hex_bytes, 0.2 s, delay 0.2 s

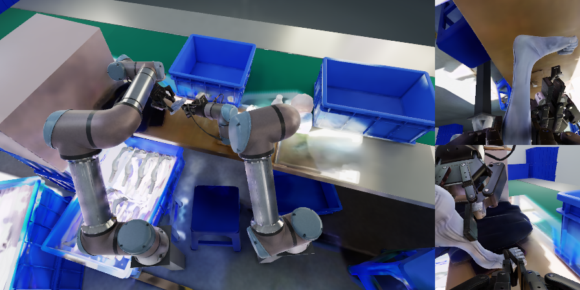R -180 910 813, -76 42 49, 56 4 83, 12. L -225 853 763, 73 56 -40, 54 -10 84, 36. Camera 1066, -1 85 53, 100 1 0

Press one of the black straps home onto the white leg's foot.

8167D189181988E82EF91800800800800800800C5A
